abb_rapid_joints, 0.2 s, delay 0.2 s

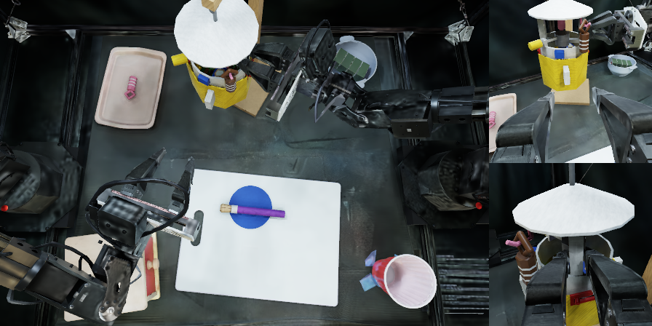R joints -17 -2 41 19 -40 -16, 183 -4 268, 47 88 -2, 88 -47 3, 13. L joints -34 8 24 -103 -99 55, 4 105 257, 93 -35 -12, -36 -93 1, 40. Camera -117 2 721, 24 -2 -97, -1 -100 1
T_ROB_R: MoveAbsJ [-17.2,-2.1,40.8,18.9,-40.3,-15.6], vmax, fine, tool0;
T_ROB_R: g_MoveTo 13.3;
T_ROB_L: MoveAbsJ [-34.5,7.9,24.0,-103.4,-98.9,55.1], vmax, fine, tool0;
T_ROB_L: g_MoveTo 40.5;

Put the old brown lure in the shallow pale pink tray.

T_ROB_R: MoveAbsJ [-2.7,4.3,32.5,59.6,-55.2,-43.3], vmax, fine, tool0;
T_ROB_R: g_MoveTo 0.0;
T_ROB_L: g_MoveTo 39.6;
